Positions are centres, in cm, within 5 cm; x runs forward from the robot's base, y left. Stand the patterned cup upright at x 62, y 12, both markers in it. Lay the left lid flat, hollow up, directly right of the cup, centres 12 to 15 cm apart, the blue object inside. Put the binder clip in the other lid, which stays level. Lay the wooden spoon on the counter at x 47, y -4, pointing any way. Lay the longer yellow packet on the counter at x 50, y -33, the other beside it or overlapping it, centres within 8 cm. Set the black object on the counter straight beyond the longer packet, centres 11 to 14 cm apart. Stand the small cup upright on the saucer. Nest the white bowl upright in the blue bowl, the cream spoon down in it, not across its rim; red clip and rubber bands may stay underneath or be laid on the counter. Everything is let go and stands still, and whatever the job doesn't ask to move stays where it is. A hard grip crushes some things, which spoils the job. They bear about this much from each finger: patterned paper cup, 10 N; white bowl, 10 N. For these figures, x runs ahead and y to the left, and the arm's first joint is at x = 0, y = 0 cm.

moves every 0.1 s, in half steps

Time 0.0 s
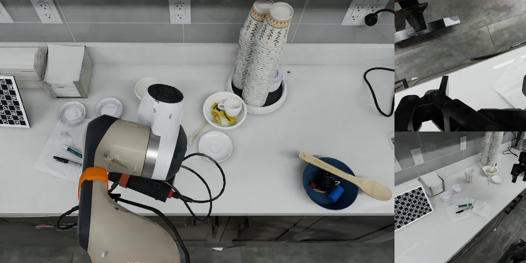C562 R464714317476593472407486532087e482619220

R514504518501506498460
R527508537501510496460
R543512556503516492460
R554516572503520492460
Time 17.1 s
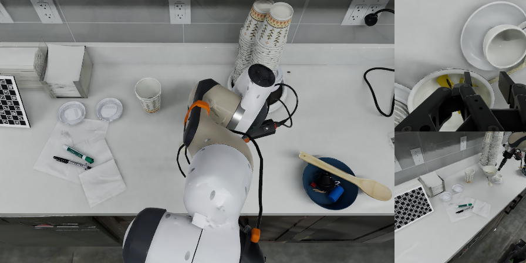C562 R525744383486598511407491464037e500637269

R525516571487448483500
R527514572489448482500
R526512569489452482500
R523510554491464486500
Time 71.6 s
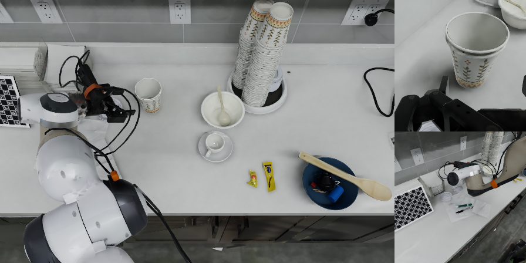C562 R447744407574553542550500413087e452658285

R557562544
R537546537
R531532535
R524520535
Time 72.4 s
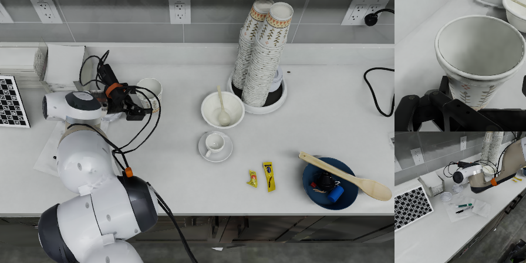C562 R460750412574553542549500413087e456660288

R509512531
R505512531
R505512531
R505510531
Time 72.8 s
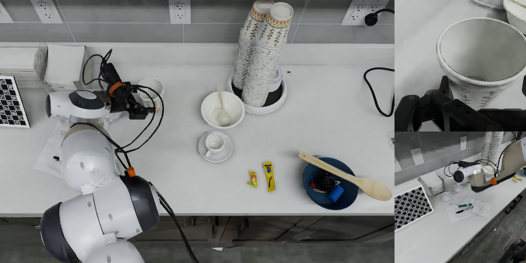C562 R462750414574553542549501413087e456661289

R505510531
R506510529
R506510529
R502510528
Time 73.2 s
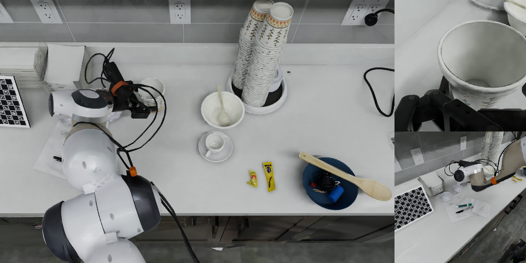C562 R463750415574553542549501413087e457661289

R498510526
R495510524
R493510522
R493510522
R493510522
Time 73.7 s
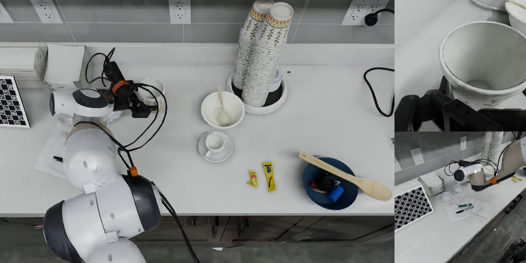C562 R463751415574553542550501413087e457662290

R495510521
R497506515
R497504510
R499500504
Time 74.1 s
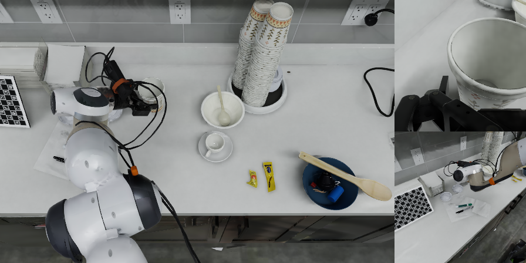C562 R463752418573553543551500414087e457664291

hold
R500498497
R501498496
R499498494
R499498494
R499498494
R499498494
R499498494
R499498494
R499498494
R501498496
R501498496
R501498496
R499498494
R499500494
R499500494
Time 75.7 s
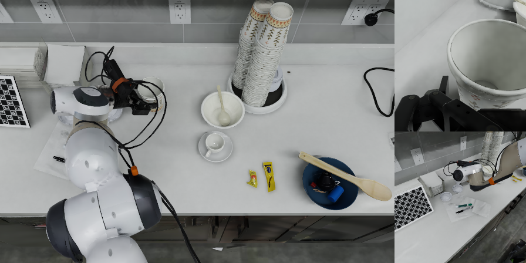C562 R463752418573553543551500414087e457664291

R501502496
R501500496
R500502497500502500493
R498500499500502500493
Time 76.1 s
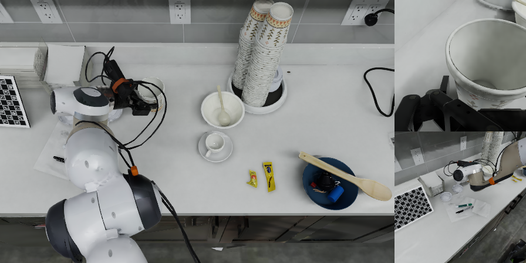C562 R463752418573553543551500414083e457664291

R498500499500502500494
hold
hold
hold
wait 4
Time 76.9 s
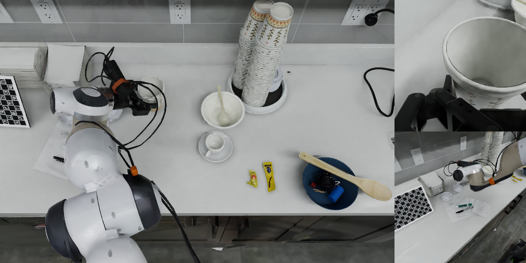C562 R463752417573553543550500414080e457664291

hold
hold
hold
hold
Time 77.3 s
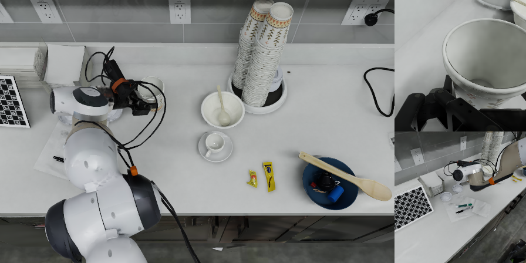C562 R463752417573553542550500413080e457664291

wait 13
R502482501
R502464501
R500452500
R500444497
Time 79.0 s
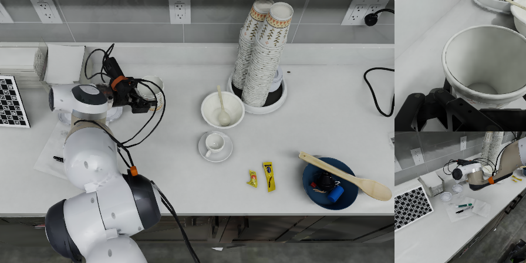C562 R463749419574552542549501413080e457664291

R500446493
R500452490
R501466488
R501480488
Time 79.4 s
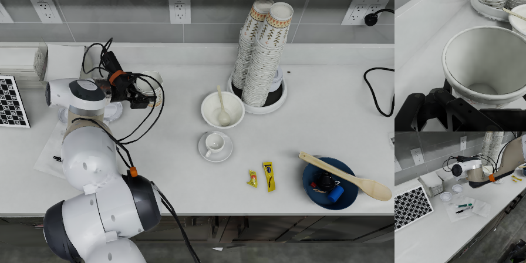C562 R463743419574552543549502413080e457662290

R501488488
R501492488
R501492488
R501492488
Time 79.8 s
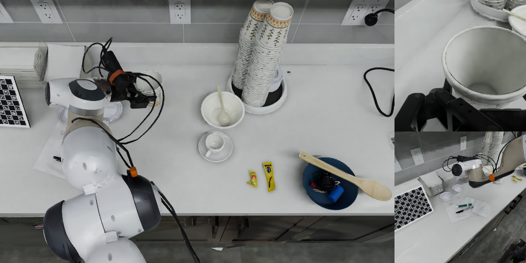C562 R463743419574552542549501413080e457661289

R501492488
R501494488
R503496490
R502498494
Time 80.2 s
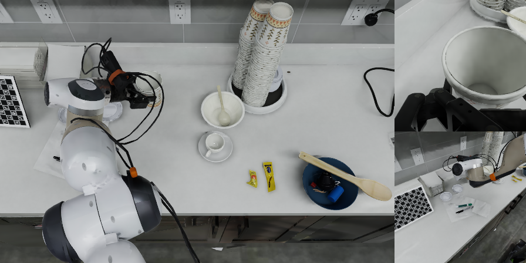C562 R463742418574553542550500413080e457660289

hold
hold
hold
R500502503
